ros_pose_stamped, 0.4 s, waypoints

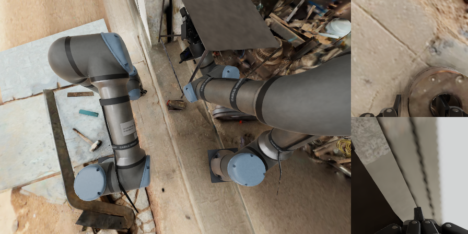R 591 -81 641, 59 49 64, -76 61 23, 0. L 550 203 24, 0 0 -100, 57 82 0, 50. Camera 81 -1 1054, 24 -5 -97, -7 -100 4
right_pose: {position: {x: 0.5907, y: -0.0811, z: 0.6409}, orientation: {x: -0.082, y: 0.414, z: 0.435, w: 0.795}}
right_gripper: {position: 0.0002}
left_pose: {position: {x: 0.5499, y: 0.2026, z: 0.0239}, orientation: {x: -0.301, y: -0.954, z: -0.002, w: 0.001}}
left_gripper: {position: 0.0498}

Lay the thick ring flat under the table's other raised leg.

right_pose: {position: {x: 0.5916, y: -0.0823, z: 0.6448}, orientation: {x: -0.080, y: 0.410, z: 0.435, w: 0.797}}
right_gripper: {position: 0.0003}
left_pose: {position: {x: 0.5500, y: 0.2027, z: 0.0234}, orientation: {x: -0.301, y: -0.954, z: -0.001, w: 0.001}}
left_gripper: {position: 0.0098}
